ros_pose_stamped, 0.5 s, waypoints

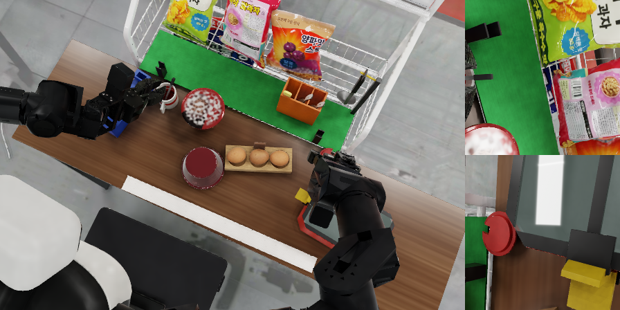R 525 -424 109, 43 2 -90, -5 100 0, 76. L 526 75 135, 73 -22 -64, -28 -96 0, 15. Camera 175 -279 1249, 22 9 -97, 39 -92 0
right_pose: {position: {x: 0.5247, y: -0.4237, z: 0.1090}, orientation: {x: -0.024, y: 0.975, z: 0.005, w: 0.219}}
right_gripper: {position: 0.0755}
left_pose: {position: {x: 0.5263, y: 0.0749, z: 0.1354}, orientation: {x: 0.897, y: -0.126, z: 0.418, w: 0.061}}
left_gripper: {position: 0.0150}

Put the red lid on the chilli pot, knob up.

right_pose: {position: {x: 0.5312, y: -0.4263, z: 0.0740}, orientation: {x: -0.025, y: 0.976, z: 0.004, w: 0.217}}
right_gripper: {position: 0.0761}
left_pose: {position: {x: 0.5262, y: 0.0743, z: 0.1347}, orientation: {x: 0.899, y: -0.127, z: 0.416, w: 0.059}}
left_gripper: {position: 0.0157}
